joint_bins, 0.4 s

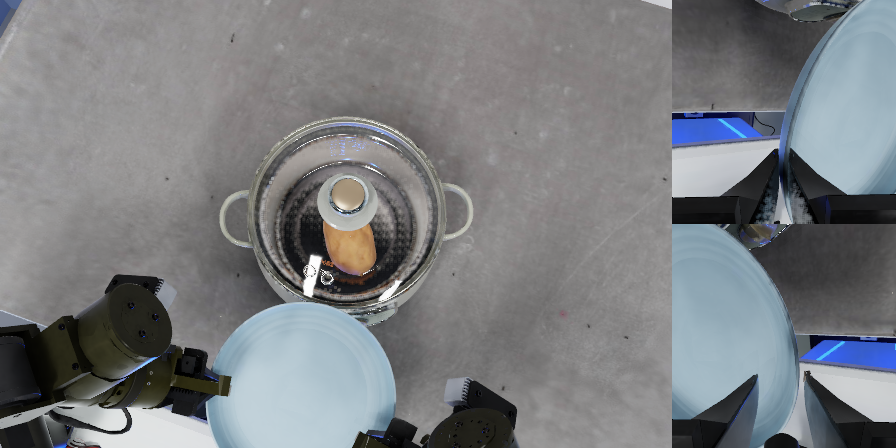R joints 46 60 58 -58 -16 58, 145 -90 180, 8 51 -86, -14 -84 -52, 26. L joints -46 60 56 -57 15 -59, 144 93 175, 9 -51 -86, 15 -84 52, 4. Camera 193 -23 812, 24 8 -97, 32 -95 0

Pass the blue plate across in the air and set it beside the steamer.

119 128 156 95 130 108 191 127 129 129 127 126 127 0
